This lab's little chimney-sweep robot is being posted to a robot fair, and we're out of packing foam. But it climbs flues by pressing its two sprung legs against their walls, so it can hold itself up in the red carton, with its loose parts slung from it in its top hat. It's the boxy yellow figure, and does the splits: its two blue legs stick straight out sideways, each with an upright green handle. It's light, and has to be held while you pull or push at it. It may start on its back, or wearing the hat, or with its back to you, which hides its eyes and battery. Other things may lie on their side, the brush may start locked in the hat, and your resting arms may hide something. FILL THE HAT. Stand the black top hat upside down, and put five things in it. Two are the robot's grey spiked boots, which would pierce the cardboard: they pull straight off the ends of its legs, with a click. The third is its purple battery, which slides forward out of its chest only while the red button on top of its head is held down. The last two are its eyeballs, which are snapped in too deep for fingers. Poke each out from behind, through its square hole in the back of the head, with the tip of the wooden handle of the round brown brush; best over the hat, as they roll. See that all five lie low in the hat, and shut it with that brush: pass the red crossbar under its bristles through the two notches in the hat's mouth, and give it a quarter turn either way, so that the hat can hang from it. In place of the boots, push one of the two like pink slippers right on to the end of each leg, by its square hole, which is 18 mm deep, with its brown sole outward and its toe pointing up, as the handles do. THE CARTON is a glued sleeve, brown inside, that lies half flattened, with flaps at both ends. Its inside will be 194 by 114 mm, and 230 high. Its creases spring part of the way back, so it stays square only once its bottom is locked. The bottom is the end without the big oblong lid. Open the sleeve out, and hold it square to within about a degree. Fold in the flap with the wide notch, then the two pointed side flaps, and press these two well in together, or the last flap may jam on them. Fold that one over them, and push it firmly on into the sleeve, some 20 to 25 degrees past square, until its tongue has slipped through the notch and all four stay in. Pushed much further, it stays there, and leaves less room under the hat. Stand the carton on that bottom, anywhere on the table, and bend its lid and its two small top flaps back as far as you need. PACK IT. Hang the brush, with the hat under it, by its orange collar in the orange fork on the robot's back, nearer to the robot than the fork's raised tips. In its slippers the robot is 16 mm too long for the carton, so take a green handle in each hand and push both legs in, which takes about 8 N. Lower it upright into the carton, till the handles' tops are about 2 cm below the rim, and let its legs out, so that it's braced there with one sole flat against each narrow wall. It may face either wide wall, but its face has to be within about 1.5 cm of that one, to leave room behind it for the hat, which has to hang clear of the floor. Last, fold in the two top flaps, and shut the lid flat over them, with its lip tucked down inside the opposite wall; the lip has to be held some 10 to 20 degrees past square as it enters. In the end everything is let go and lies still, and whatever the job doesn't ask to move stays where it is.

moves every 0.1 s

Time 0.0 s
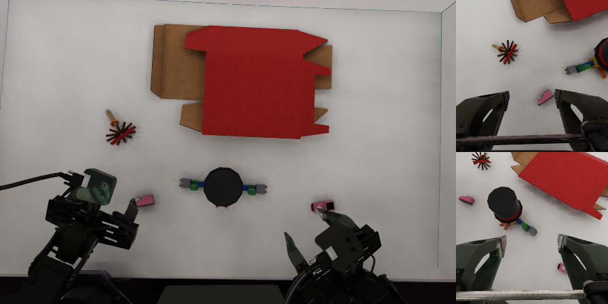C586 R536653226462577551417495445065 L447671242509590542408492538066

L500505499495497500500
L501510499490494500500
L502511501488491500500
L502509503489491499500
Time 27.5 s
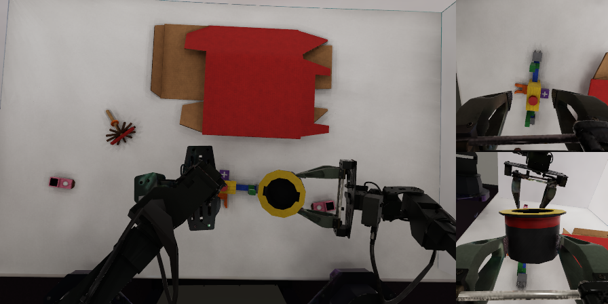C586 R538670240402515510492509401060 L489681243494600497499496400057

R501499499484503502490 L523509499504506495500
R501499499496501501490 L520514500503505496500
R501499498 L519516498502504497500
R501499498 L514520498
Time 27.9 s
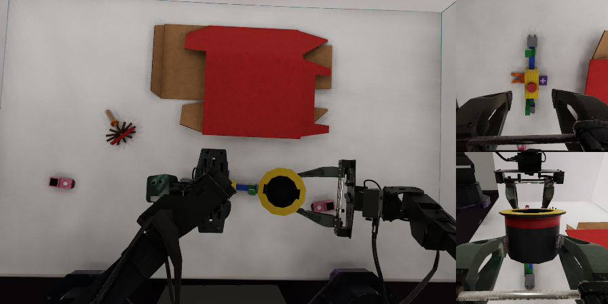C586 R537670240402515510491501400060 L495682243499600502494502400057

R501499499 L510521498
R501499498 L507521498
R501499498 L506519498
R501499499 L506518498
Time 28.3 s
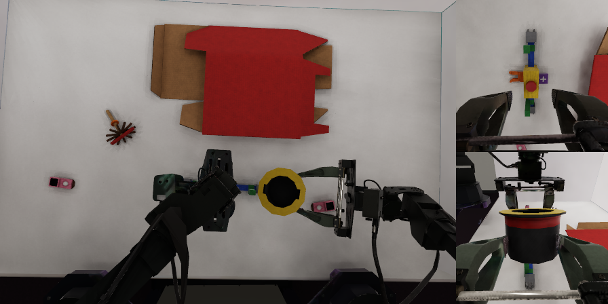C586 R538670240402515510491501400060 L497686243500600502492502400057

R501499498 L506517498
R501499498 L506517498
R501499499 L507516498
R501499498 L505514498
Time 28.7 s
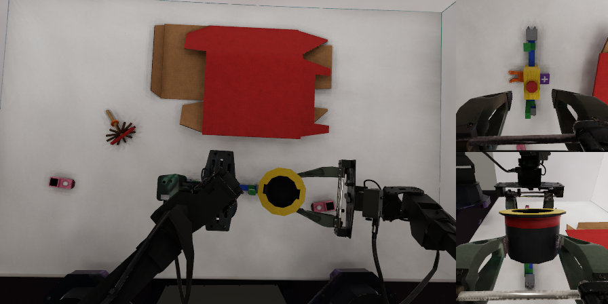C586 R538670240402515510491501400060 L498689243499600502492502400057

R501499498 L504511498
R501499498 L503510499
R501499498 L504509499
R501499498 L503509499
L503509499
L503509499
L503509499
L503509499
L503509499
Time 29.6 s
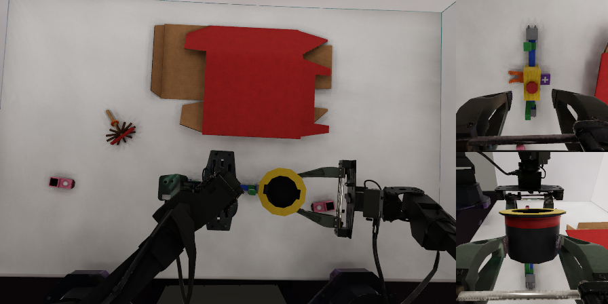C586 R538670240402515510490501400060 L498690243499600501493501400057

L502506499
L503502499
L502500500
L503500501
L502501501
L502501501
L502500501
L502499501
L502500501
L502500501
L502500501
L502500501
L502500501
L502500501
L502500501
L502500501
L502500501
L502500501
L502508502
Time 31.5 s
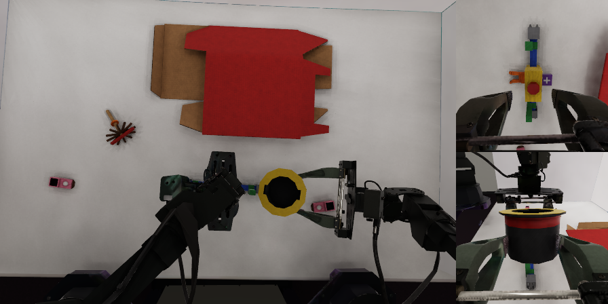C586 R538670239402514510490500400060 L498692243498600500493500400057

L503515502
L502513502
L500513500
L500512500
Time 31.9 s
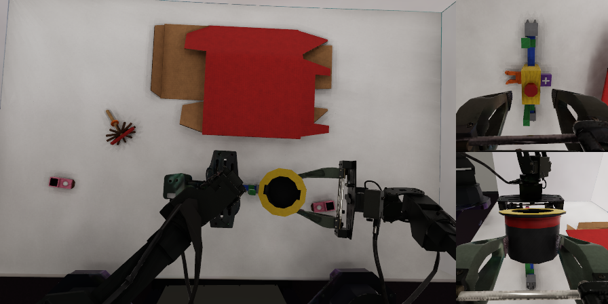C586 R538670239402514510490500400060 L500696244499600501493501400057

L499514500
L497513498
L497509498
L497508498
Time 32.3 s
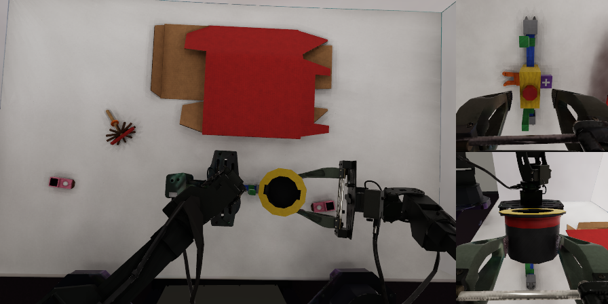C586 R538670239402514510490500400060 L500699244500600501493501400057

L497509498
L497510498
L497509498
L496507498
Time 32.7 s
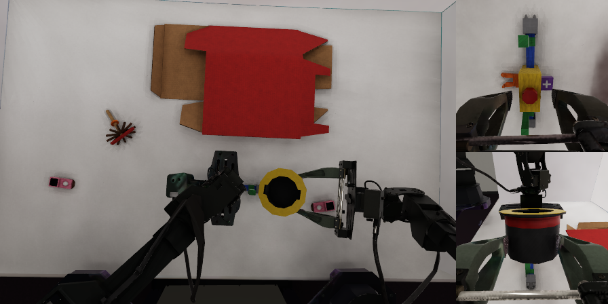C586 R538670239402514510490500401060 L500701244500600501493501400057

L497505498
L497503498
L497502498
L497502499
L496502498
L496502498
L497502498
L497502499
L497502498
L497502499
L498502499
L498502499
L498501499
hold
L498501500
L498501499
L498501499
L498501499
L498501499
L498501499
L498501499
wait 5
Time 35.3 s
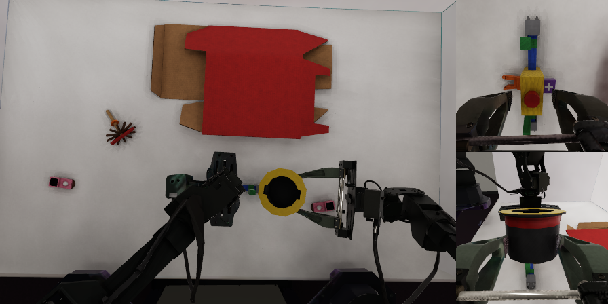C586 R538670239402514510490500401060 L499702243499600501493501400057

L500500501499500500460
L500500501500500500460
L500500501500500500460
L501500501500500500471
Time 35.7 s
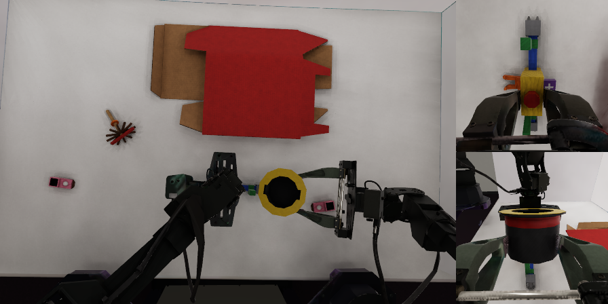C586 R538670239402514510490500401060 L499702243499600500493500400030

L500500502500500500471
L500500501500500500471
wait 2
L500490501
L499480501500501500490
L497477500501507499490
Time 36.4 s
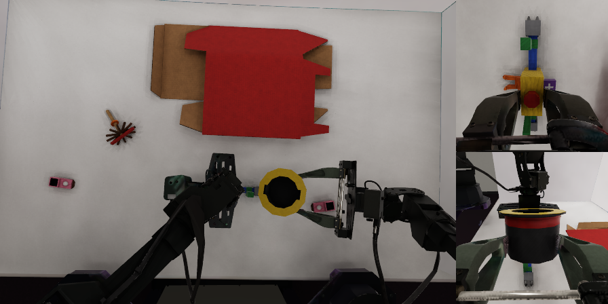C586 R538670239402514510490500401060 L498700242497600499492498400030

L496476500501512498490
L491483498501517498490
L486488496501520499490
L485492495501521498490
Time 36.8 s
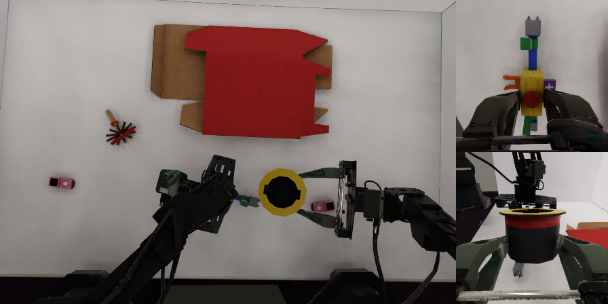C586 R538670239402514510490500401060 L495696240497600499470498405030

L485493495501521498490
L486493495501520498490
L487493495501519498490
L487494496501519499490
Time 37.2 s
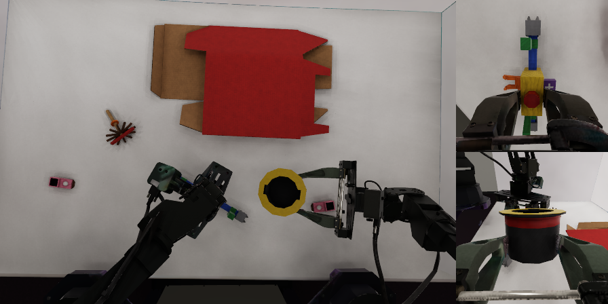C586 R538670239402514510490500401060 L489695237498600499447498415030

L487495496501519499490
L486495497502519499490
L487495497502519498490
L486496498501520498490
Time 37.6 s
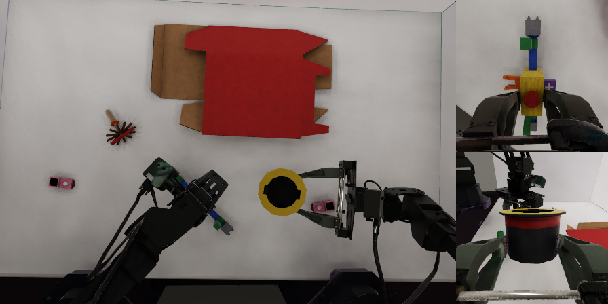C586 R538670239402514510490500401060 L485695235498600499428498431030

L487496498501520499490
L487496498501520499490
L486497498501520499490
R488508501 L487497499501518499490
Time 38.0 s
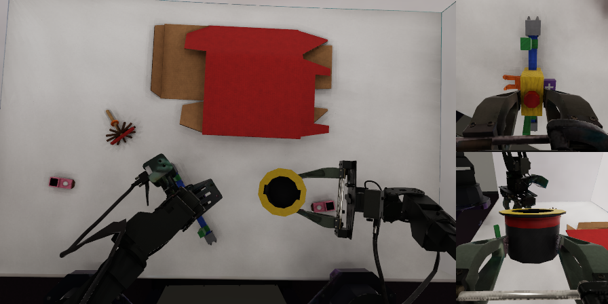C586 R538670240402514511489501401060 L480695234498600499413498451030

R476518503 L489497500501516499490
R466524502 L491497501501515499490
R463526501 L491498501501515499490
R464527501 L490498501501515499490
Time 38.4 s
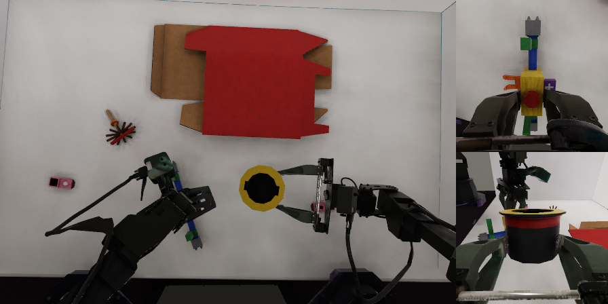C586 R527677241402514511489501401060 L476695233499600499405498469030

R466527501499500500490 L491498501502515498490
R467528502 L490498501501517498490
R468529503 L488499501501519499490
R476523503 L491499502501514499490
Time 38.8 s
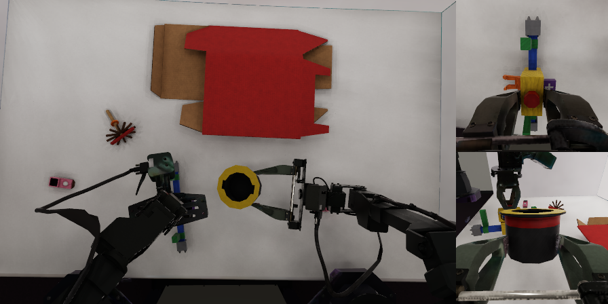C586 R516686241402514511489500401060 L473695232499600499401499490030

R479526503 L490499502501514499490
R479532504 L490499502501517499490
R484525502 L492498502501513499490
R485524500 L491498502501513499490
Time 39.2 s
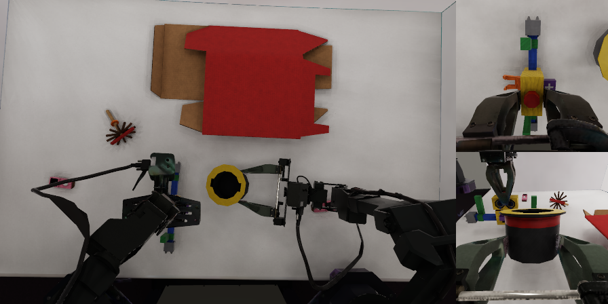C586 R511696242402515511489500401060 L470695232499600498400499508030

R486527502 L490499502501517499490
R489520501 L488499502501520499490
R492509499 L487500501501520499490
R496503499 L486500501501521499490
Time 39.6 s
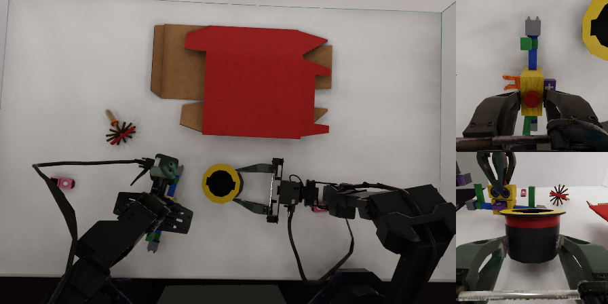C586 R508701243402515512488499401060 L466696232500600498405500532030

R497501499 L486500501501521499490
R497501499 L488502502502520499490
R497501499 L490505502502519499490
R497500499 L494508502501514499490
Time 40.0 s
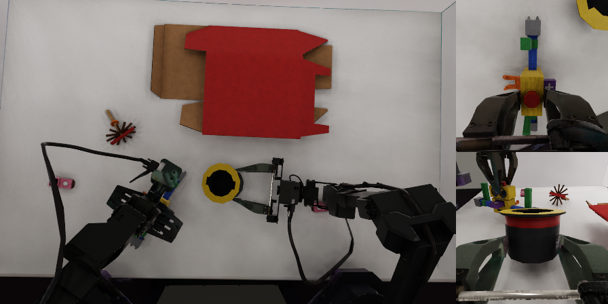C586 R508701243402515512488500401060 L462697231500600499416501555030

R497500499 L497510502501509499490
R497500499 L499510502500505499490
R497500498 L499511501500504500490
R497500498 L499508501
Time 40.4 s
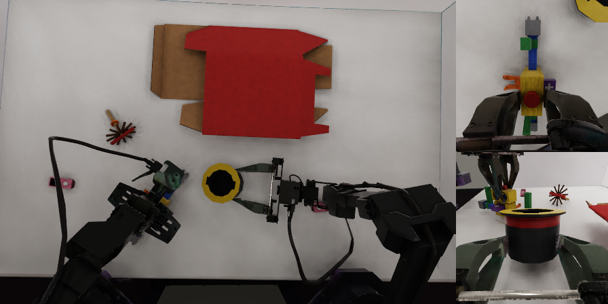C586 R508701243402515512488500401060 L461699232500600499420501560030

R497500499 L499508500
R497500499 L499508500
R497500499 L500509501
R497500499 L500507501
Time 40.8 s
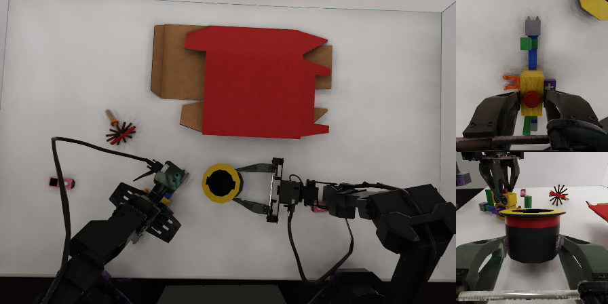C586 R508701243402515512488500401060 L461701232500600500420501560030

R497500499 L499505500
R497501498 L499504500
R498501498 L499503500
R498501499 L499502500
R498500499 L499503500
R498500498 L500503500
R498500498 L500503500
R498500499 L499502501
R498500499 L499503500
R498500499 L499503500
R498500498 L499503500
R498500499 L500503500
R498500499 L499503500
R498500498 L499503500
R498500499 L499503500
R498500498 L500503500
R498500499 L499503500
R498500498 L500503500
R498500498 L500503500
R498500498 L499502500
R498500499 L499503500
R498500499 L499502501
R498500499 L499503500
R498500498 L499503500
R498500498 L499503500
R498500498 L499503500
R498500498 L499503500
L499503500
L500503500
R498503500 L499503500
